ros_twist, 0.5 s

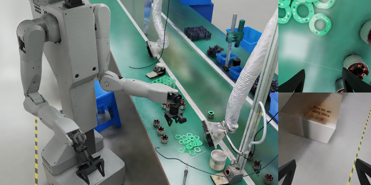R 603 -291 156, 80 -9 -59, 3 -98 18, 89. L 521 364 83, -1 1 -100, -20 -98 -1, 54. Base. Camera 1449 -778 1317, -61 56 -56, 67 74 0

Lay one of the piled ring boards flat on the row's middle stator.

right_twist: {linear: {x: 0.000, y: 0.000, z: 0.000}, angular: {x: 0.00, y: 0.00, z: 0.00}}
right_gripper: {position: 0.089}
left_twist: {linear: {x: 0.092, y: 0.003, z: -0.024}, angular: {x: -0.02, y: -0.02, z: 0.14}}
left_gripper: {position: 0.054}
cmd_vel: {linear: {x: 0.000, y: 0.000}, angular: {z: 0.000}}
